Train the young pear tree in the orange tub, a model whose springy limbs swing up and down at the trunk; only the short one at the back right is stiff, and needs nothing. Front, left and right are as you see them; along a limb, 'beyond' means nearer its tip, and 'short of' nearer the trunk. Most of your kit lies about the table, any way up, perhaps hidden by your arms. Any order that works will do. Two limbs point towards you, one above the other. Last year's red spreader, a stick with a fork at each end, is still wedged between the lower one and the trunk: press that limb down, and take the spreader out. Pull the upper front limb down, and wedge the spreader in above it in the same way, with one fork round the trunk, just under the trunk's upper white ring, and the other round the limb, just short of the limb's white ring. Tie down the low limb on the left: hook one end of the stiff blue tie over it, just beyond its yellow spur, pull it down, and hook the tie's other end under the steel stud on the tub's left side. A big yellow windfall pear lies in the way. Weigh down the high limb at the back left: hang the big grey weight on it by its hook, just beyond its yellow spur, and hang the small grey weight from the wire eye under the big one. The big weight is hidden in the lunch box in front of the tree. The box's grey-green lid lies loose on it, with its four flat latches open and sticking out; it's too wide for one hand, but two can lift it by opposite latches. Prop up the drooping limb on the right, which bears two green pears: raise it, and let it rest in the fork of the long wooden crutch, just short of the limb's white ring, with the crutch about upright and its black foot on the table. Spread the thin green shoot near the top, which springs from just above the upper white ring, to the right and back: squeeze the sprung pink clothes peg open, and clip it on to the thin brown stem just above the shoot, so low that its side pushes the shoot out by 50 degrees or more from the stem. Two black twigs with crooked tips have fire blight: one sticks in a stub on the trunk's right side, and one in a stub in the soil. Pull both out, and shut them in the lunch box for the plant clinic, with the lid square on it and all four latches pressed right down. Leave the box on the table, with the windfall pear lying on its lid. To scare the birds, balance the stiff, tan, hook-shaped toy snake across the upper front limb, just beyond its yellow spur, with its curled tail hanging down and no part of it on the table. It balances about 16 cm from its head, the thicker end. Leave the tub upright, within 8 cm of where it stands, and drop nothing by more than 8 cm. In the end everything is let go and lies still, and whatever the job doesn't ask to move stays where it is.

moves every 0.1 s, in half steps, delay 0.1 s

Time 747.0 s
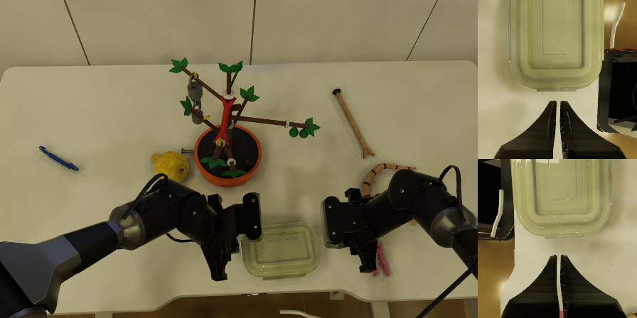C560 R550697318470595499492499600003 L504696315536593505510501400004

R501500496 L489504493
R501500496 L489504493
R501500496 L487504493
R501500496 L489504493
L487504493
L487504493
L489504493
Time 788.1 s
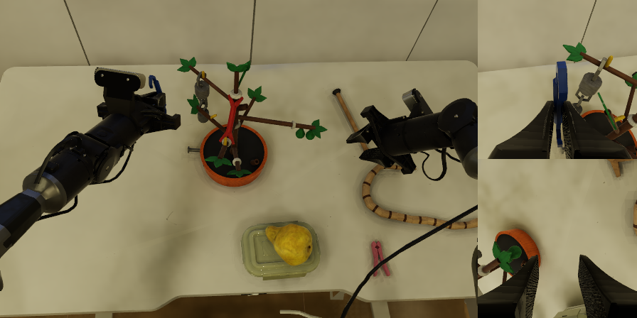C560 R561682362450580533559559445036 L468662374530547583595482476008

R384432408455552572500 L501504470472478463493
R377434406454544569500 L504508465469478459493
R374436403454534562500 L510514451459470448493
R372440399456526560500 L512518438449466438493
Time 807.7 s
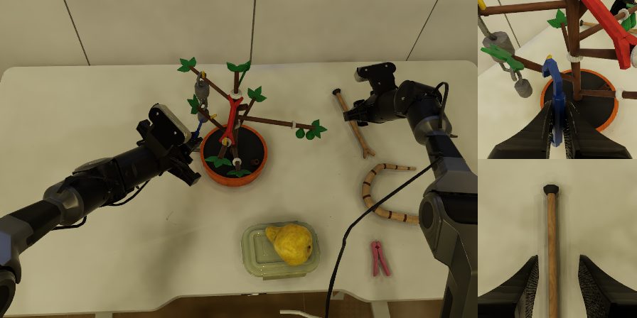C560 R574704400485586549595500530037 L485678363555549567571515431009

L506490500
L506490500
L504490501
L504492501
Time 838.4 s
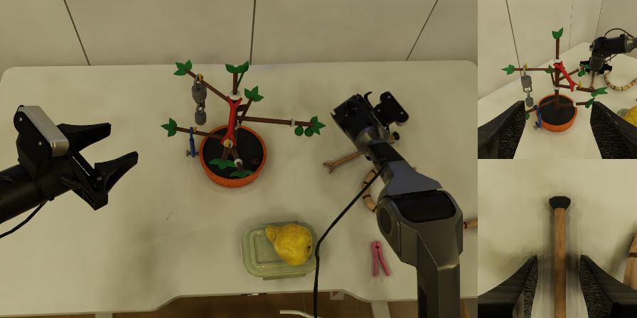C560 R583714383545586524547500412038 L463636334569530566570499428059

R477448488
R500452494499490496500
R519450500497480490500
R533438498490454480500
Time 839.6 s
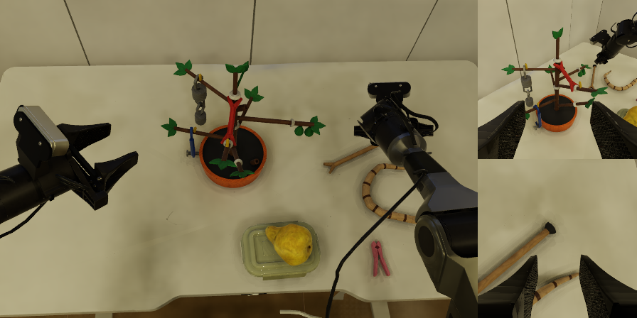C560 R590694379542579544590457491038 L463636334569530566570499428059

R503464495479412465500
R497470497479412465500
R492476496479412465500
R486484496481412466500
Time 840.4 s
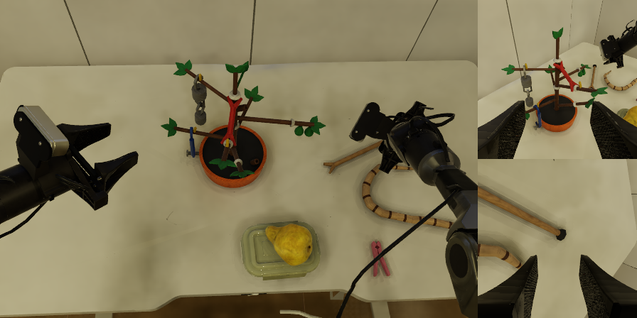C560 R586694376523581554535441573038 L463636334569530566570499428059

R456524495477414465500
R452530494477414465500
R448538493475414466500
R453530496482432474500
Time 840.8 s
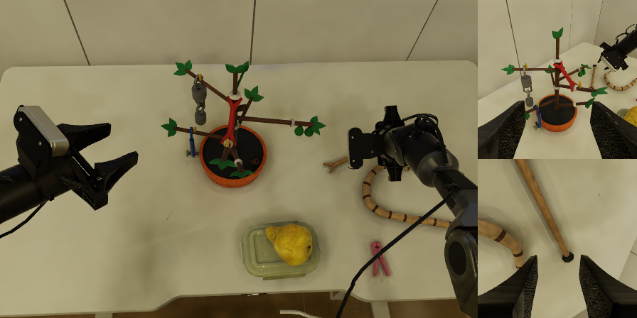C560 R580699374514585550485452586038 L463636334569530566570499428059

R460522498486448481500
R475506501493474492500
R487494504499488496500
R493488504
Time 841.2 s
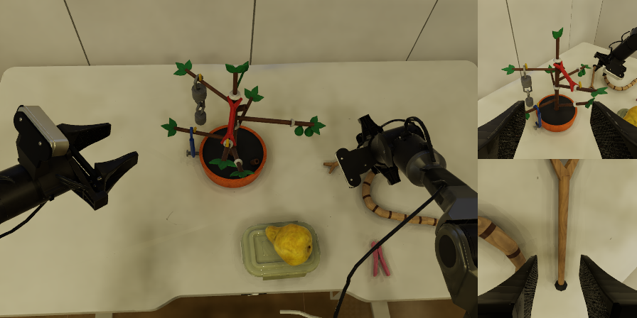C560 R575705373509588546455462581038 L463636334569530566570499428059

R495488504
R495486504
R495488504
R495488504
R495486504
R495488504
R495488504
R495486504
R495488504
R495488504
R495486504
R495488504
R495488504
R495486504
R495486504
R495488504
R495488504
R495488504
R495486504
R495488504
R497488503
R497488505
R497488505
R497488505
R497488505
R497488505
R499490503
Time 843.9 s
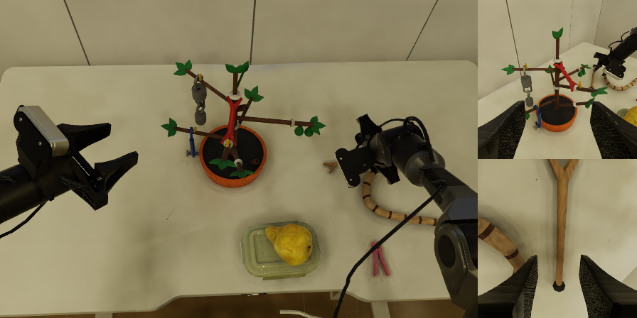C560 R575704373509588547455462581038 L463636334569530566570499428059

R498494501
R499494498
R499494498
R500494500
R504502507
R507508517504500501500
R508528527
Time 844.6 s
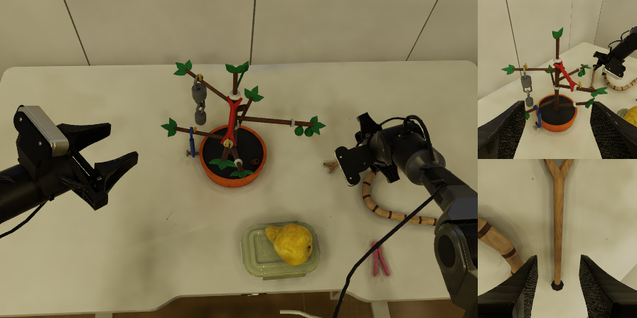C560 R574704374509588547455461581038 L463636334569530566570499428059

R508550533
R511550534
R511542530
R512526524
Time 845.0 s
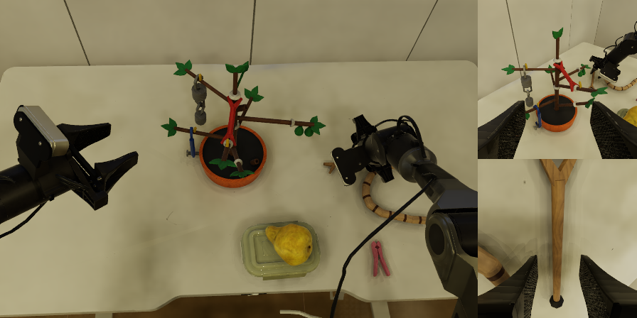C560 R574712378508588547455461581038 L463636334569530566570499428059

R510516520
R509516510502502499481
R508524500500502500481
R504520499498500501489
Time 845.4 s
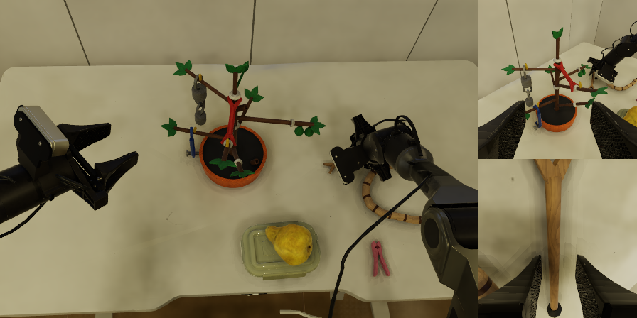C560 R575714380508588548455460580026 L463636334569530566570499428059

R499514498
R499514498497498499478
R501512497497500499478
R501510497500500500491
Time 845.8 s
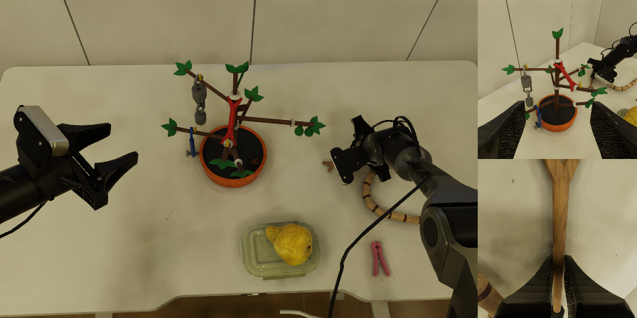C560 R575714380508588547456460580009 L463636334569530566570499428059

R503510497498500501491
R504510499497500499491
R506482498500500500491
R508454500502500499491
R508438500
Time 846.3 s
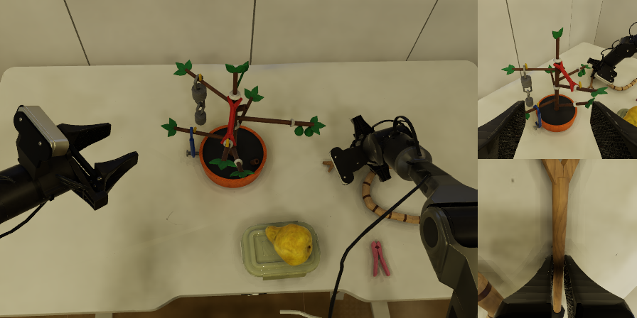C560 R575713379508588547455461581009 L463636334569530566570499428059

R505426503
R503452501
R501482497500500500491
R501502496
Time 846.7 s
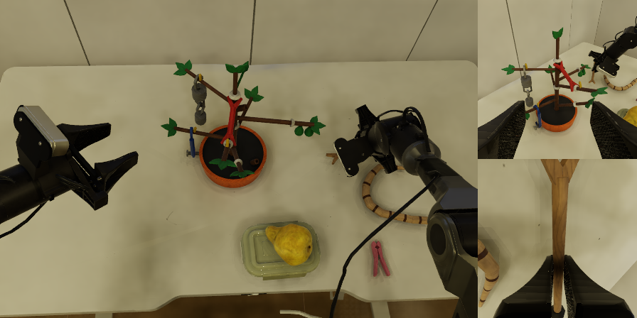C560 R575705380508587548455460580009 L463636334569530566570499428059

R501504497
R501504497
R501504497
R501504497
R501504497
R501504497
R501502497
R501504497
R501502497
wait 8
R517478501
R532456503502502499491
R542426479516522512491
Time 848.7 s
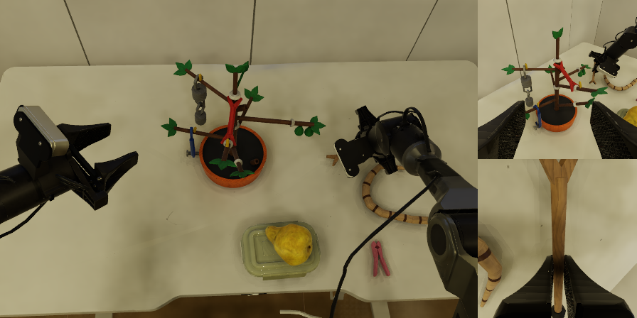C560 R576705379508588546455462580009 L463636334569530566570499428059

R543398457532544523491
R518390442547558542491
R492392442555562554491
R476398449557556564491
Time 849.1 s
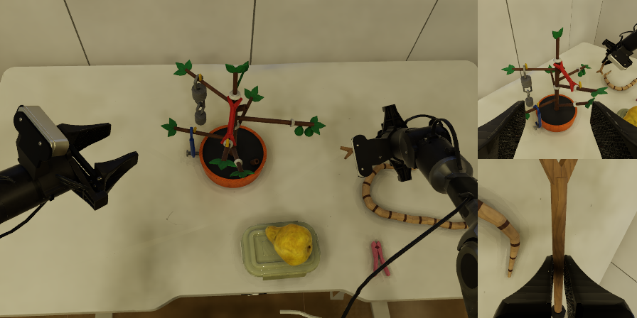C560 R580689370508579560486441580009 L463636334569530566570499428059

R469402453558550572491
R457416461552542580491
R450428467546536586491
R446442475534524577491
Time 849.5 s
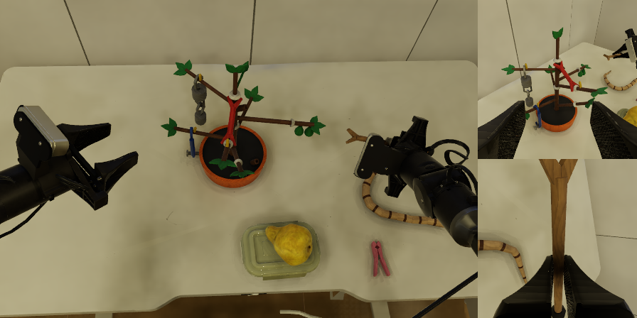C560 R575677362499562579532426559009 L463636334569530566570499428059

R445450479526514571491
R447458483520506563491
R447466483516502560491
R426486479507500571491
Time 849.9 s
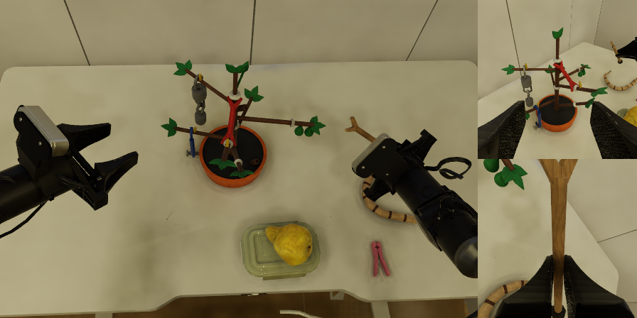C560 R567671358486550586563438546009 L463636334569530566570499428059

R406502475499496586491
R384516471485492599491
R372526471476486599491
R362538474463480597491
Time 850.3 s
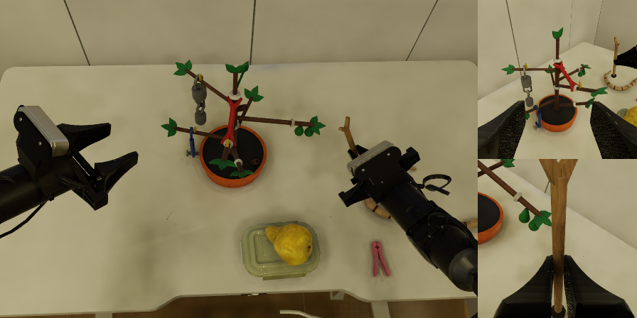C560 R552674354463542583584477549009 L463636334569530566570499428059

R358542475456476593491
R358550475447476586491
R359556477443474579491
R397550492446482561491
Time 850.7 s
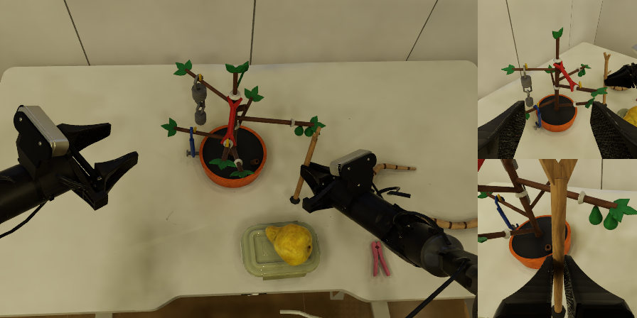C560 R530684350436539566577534554009 L463636334569530566570499428059

R432542504448490548491
R455538512451494536491
R461536516452496534491
R468530512462496526491
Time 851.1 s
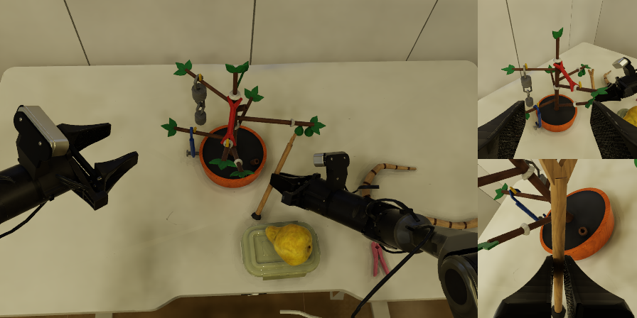C560 R522692350426541554566562543009 L463636334569530566570499428059

R476520510471498522491
R485508507485498513491
R491498505494496508491
R494494502
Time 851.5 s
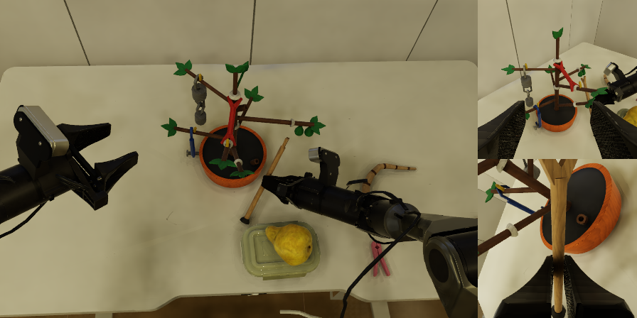C560 R518697351423542548559574532009 L463636334569530566570499428059

R497492503
R497492503
R497492503
R497492503
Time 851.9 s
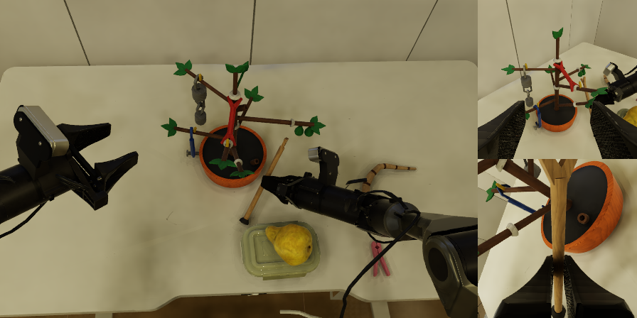C560 R518697351422542547559575532009 L463636334569530566570499428059

R497492503
R497492503
R497494503
R497494503
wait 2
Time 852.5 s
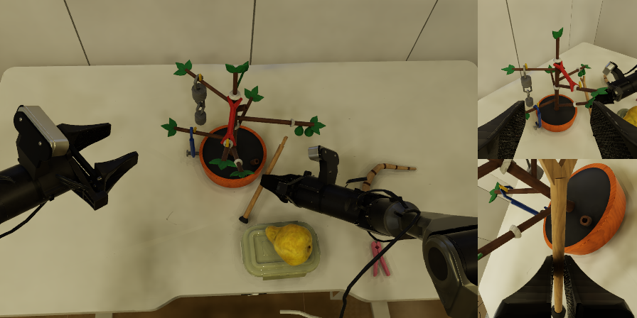C560 R518696351421540546558575533009 L463636334569530566570499428059

hold
R498500507
R498500513
R501502525502498499491
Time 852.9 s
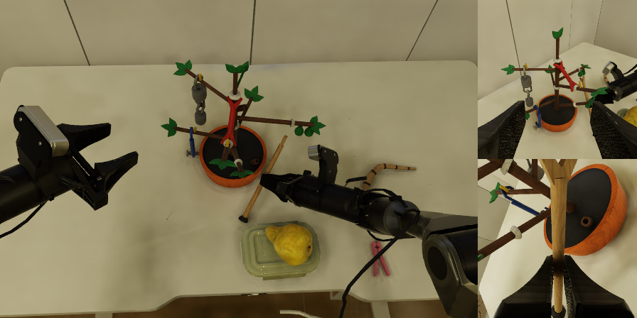C560 R518696352421540546557575533009 L463636334569530566570499428059

R506502532505498496491
R510492532508496493491
R511482530510496491491
R513476527511496488491
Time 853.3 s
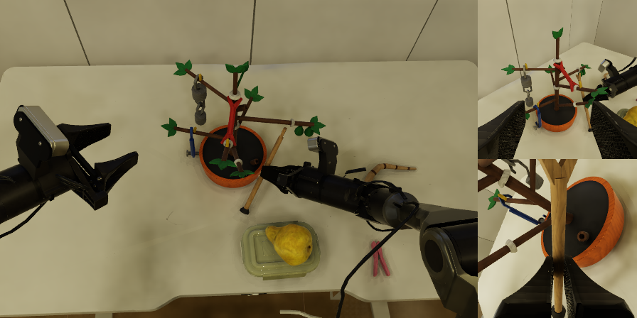C560 R518695357420539546557573537009 L463636334569530566570499428059

R517476526512498486491
R517482522519502480491
R518484517523504474491
R519480521530506470491
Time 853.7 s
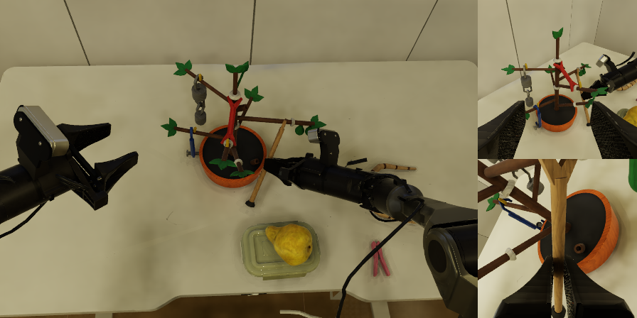C560 R520693359422543546561566543009 L463636334569530566570499428059

R520478523532508469491
R520476525535508472491
R518474526537506476491
R519478528538502480491
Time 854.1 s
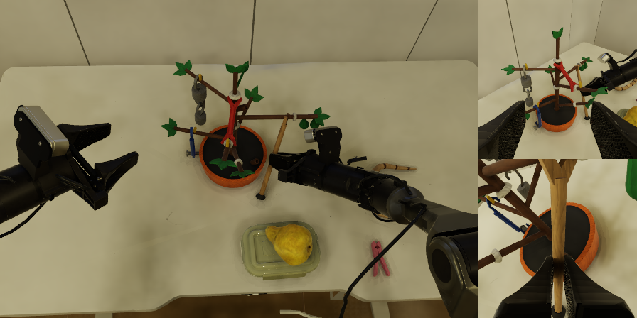C560 R523692363431546555572546552009 L463636334569530566570499428059

R519484528538500482491
R518482530539500484491
R518484530539498484491
R516478533540496488491
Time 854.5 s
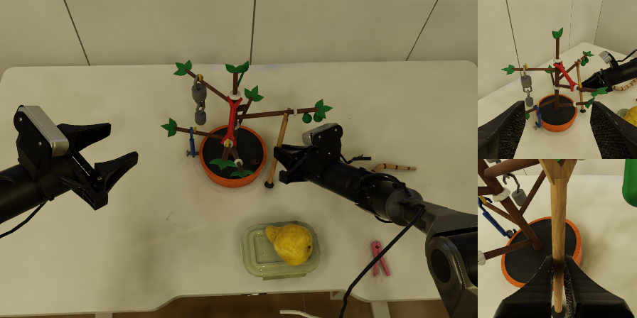C560 R525691367434542563575527561009 L463636334569530566570499428059

R513474536543496489491
R511474536544494493491
R509474535544490495491
R507474529537492497491
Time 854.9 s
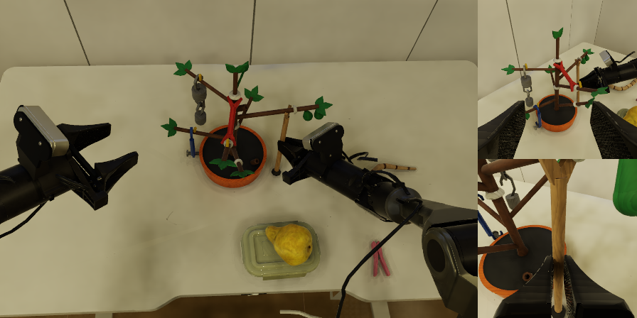C560 R527691371434533567573509568009 L463636334569530566570499428059

R505474524529494499491
R500478515519498500491
R496480508511498501491
R499484504507500502491
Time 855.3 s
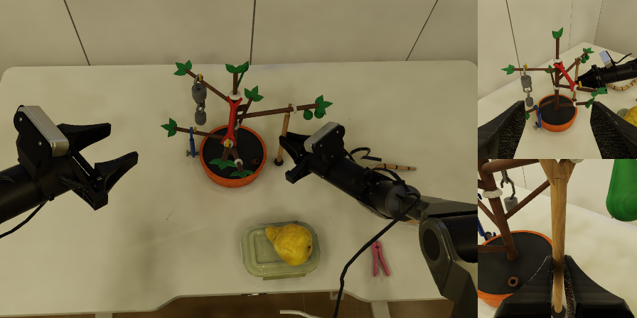C560 R527690373432528568571501571009 L463636334569530566570499428059

R502486506508502504491
R503492503507500502491
R503496503505500503491
R504500501
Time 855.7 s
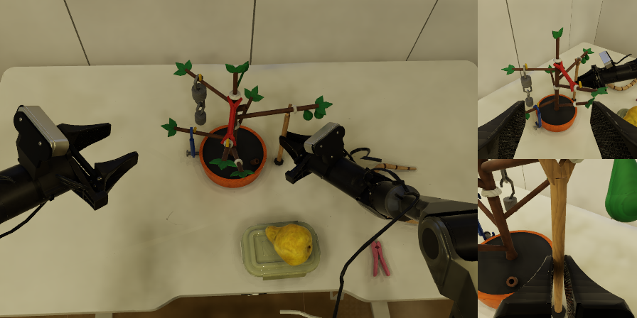C560 R528691373432527568571501571009 L463636334569530566570499428059

R503500501
R503502501
R501500502
R499496503
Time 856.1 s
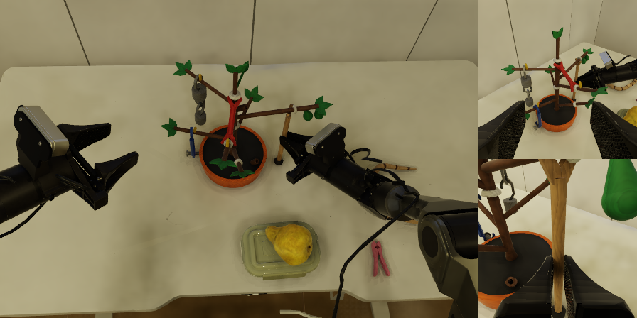C560 R528691373431526568571501571009 L463636334569530566570499428059

hold
hold
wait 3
R499498503
R501498504504500501491
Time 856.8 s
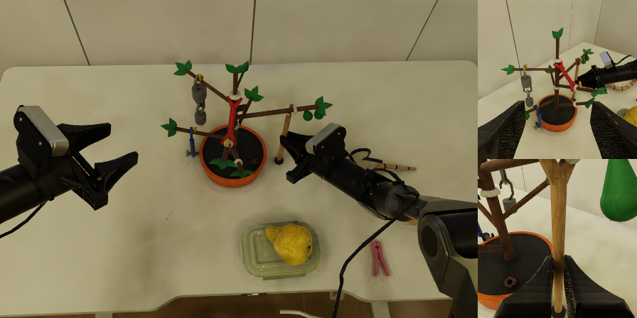C560 R528691374432526568571501571009 L463636334569530566570499428059

R501500502503500501491
R498500501
R497500499498500501521
R497502499498500501521
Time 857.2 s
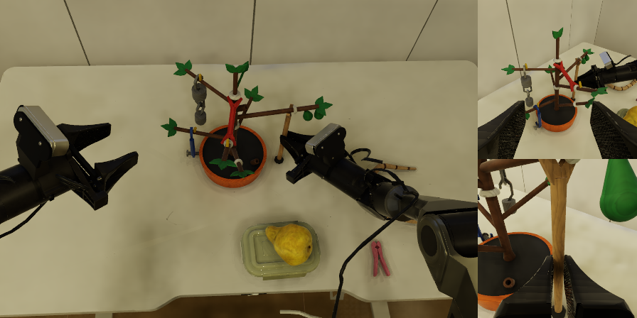C560 R528691374432525569571500571013 L463636334569530566570499428059

R500502500498500501516
hold
hold
hold
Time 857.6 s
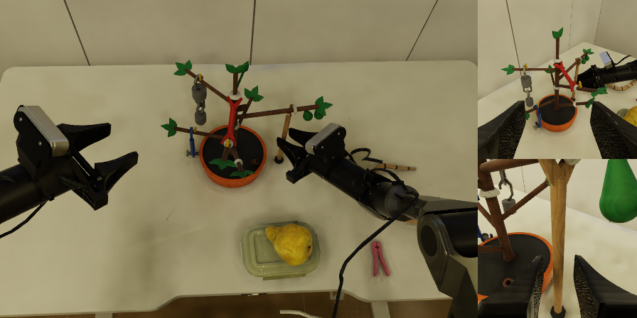C560 R528691374432525569571500571028 L463636334569530566570499428059

hold
R503496491500498500500
R510488484502498499500
R522486470
R535484458
R541484452
R541484452
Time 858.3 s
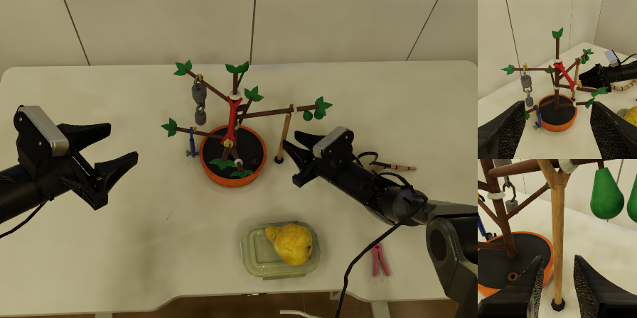C560 R531689370432524569571500570028 L463636334569530566570499428059

R531488459
R523490468
R528494475498510494500
R536496481495520489500
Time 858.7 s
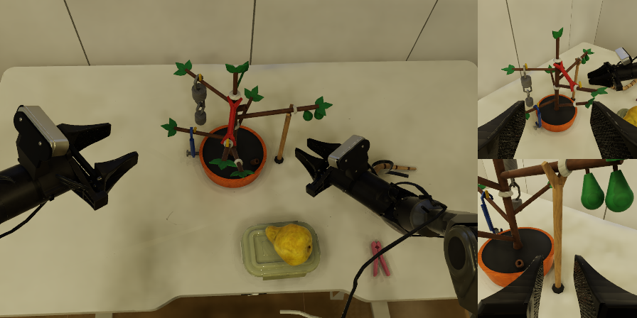C560 R537686364432524569571500570028 L463636334569530566570499428059

R572502463488542483507
R605510447480560477507
R620524421472564477512
R618534403466562479509
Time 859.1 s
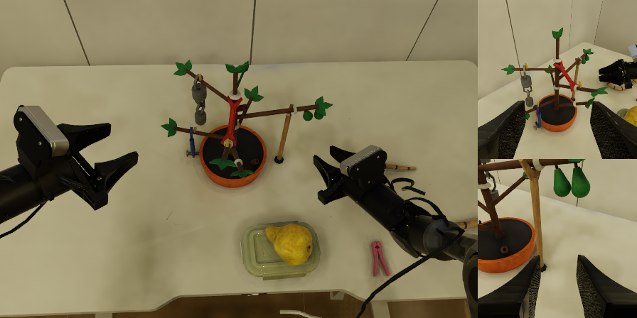C560 R551686358456536582587496548037 L463636334569530566570499428059

R605546386464554484511
R592554377462546487507
R577560369460540492507
R567564366458536494505
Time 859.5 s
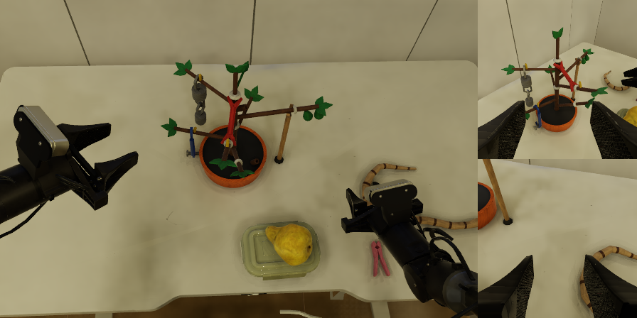C560 R567692339483553583597496523048 L463636334569530566570499428059

R554568364460532498500
R546570364461528502500
R531556392470520503500
R521544418476514503500
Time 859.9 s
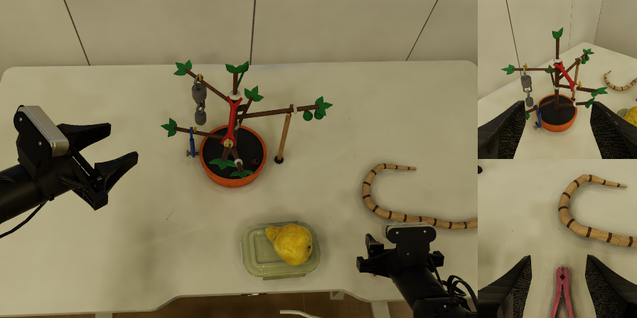C560 R574700321495567574600498508050 L463636334569530566570499428059

R510526453485508500500
R506516473492504500500
R503510484494502500500
R500510487
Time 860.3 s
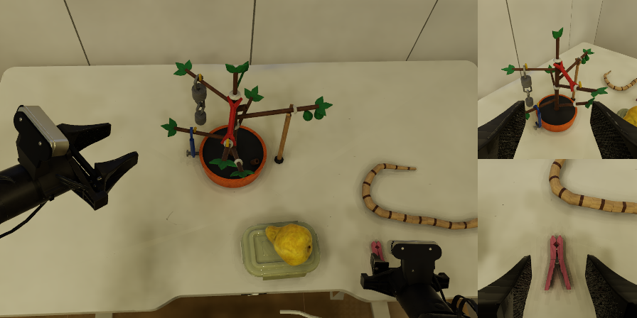C560 R576703315498571570600500503050 L463636334569530566570499428059

R498510488
R498508488
R498508488
R500508487
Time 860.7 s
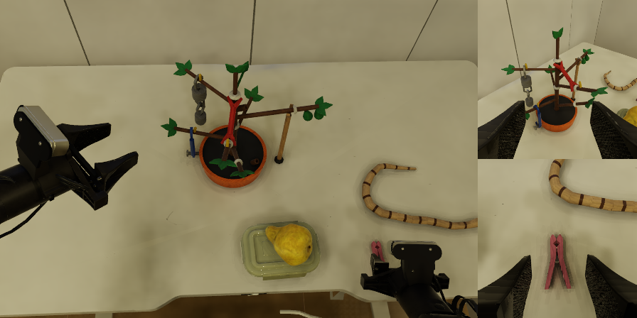C560 R576703315498572570600500503050 L463636334569530566570499428059

R498508488
R498508488
R498508488
R499508490
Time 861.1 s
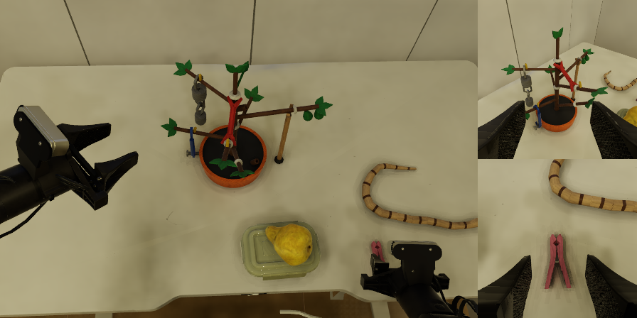C560 R576703315498572570600500503050 L463636334569530566570499428059

R499508490
R499508490
R500508492
R500508492
R500506492
R500506492
R500508492
R500508492
R500506492
R500506492
R500508492
R500508492
R500506492
R500506492
R500506492
R500508492
R500508492
R500506492
R500506492
R500506492
R500506492
R498514494496498499500
R497520499494498500500
R499540496485498500500
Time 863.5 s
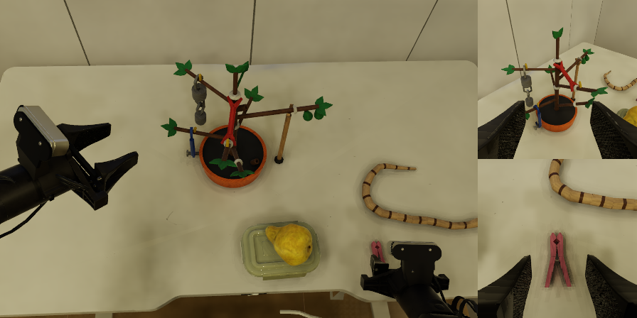C560 R576704314498573568600500503050 L463636334569530566570499428059

R498554494479498500500
R500554492483500499500
R502546493492500500500
R501530497
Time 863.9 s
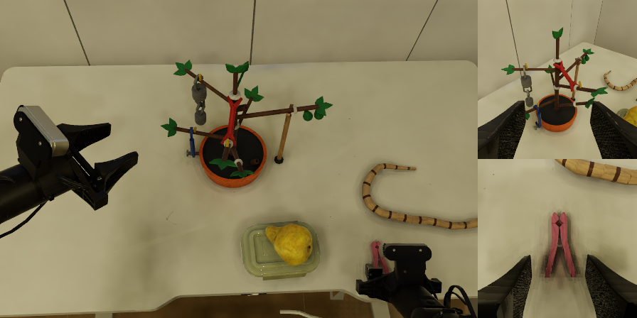C560 R576712313498579561600500504050 L463636334569530566570499428059

R501522496
R500512494
R500506494
R500504494497500499460
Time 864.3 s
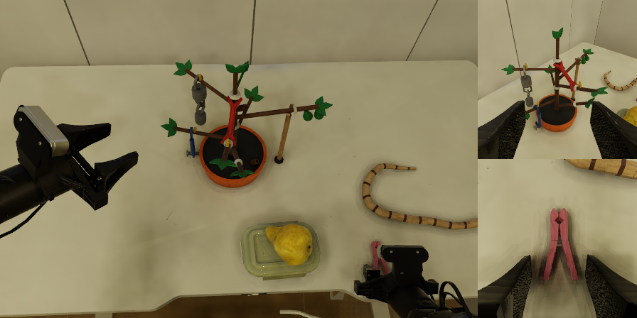C560 R576715313498579561600500504050 L463636334569530566570499428059

R500504494497500499460
R500504492497500499471
R500504492497500499490
R500504494498498501495
